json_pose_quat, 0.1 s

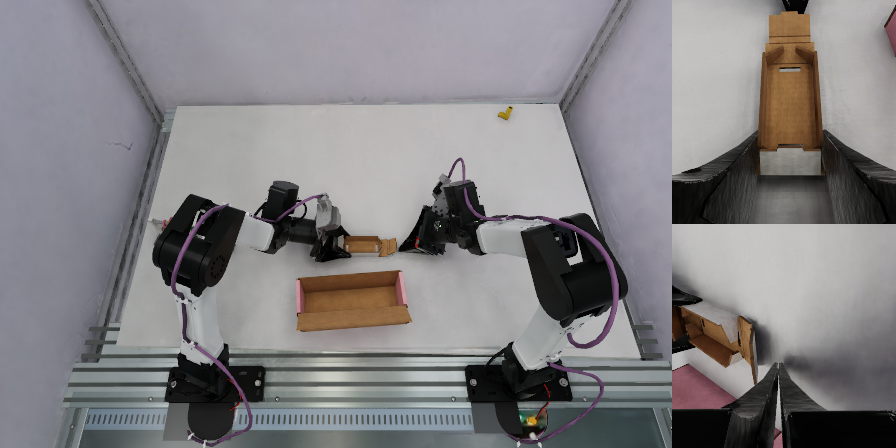R 306 -101 17, 37 62 -69, -3 -74 -67, 0. L 309 31 18, -2 -95 -30, -100 2 0, 45. Camera -167 21 946, 50 4 -87, 0 -100 -4
{"right": {"position": [0.306, -0.101, 0.017], "rotation": [0.352, -0.917, 0.083, -0.169], "gripper": 0.000}, "left": {"position": [0.309, 0.031, 0.018], "rotation": [0.422, 0.564, -0.577, 0.414], "gripper": 0.045}}

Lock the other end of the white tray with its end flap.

{"right": {"position": [0.312, -0.083, 0.024], "rotation": [0.399, -0.896, 0.089, -0.174], "gripper": 0.015}, "left": {"position": [0.308, 0.029, 0.017], "rotation": [0.425, 0.566, -0.576, 0.409], "gripper": 0.034}}
